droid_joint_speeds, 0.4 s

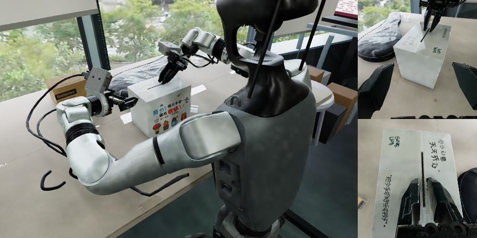R joints -82 -36 37 49 15 12 81, 383 -46 157, 7 74 -67, 100 -1 9, 12. L joints -48 61 -20 15 -49 19 -62, 348 114 176, 34 -90 -26, -93 -36 1, 81. Camera -209 359 537, 62 -50 -60, -62 -78 0

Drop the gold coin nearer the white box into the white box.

[0.62, -0.68, -0.33, -1.90, 0.43, 1.28, -0.46, 0.70, 0.00, 0.00, 0.00, 0.00, 0.00, 0.00, 0.00, 0.00]
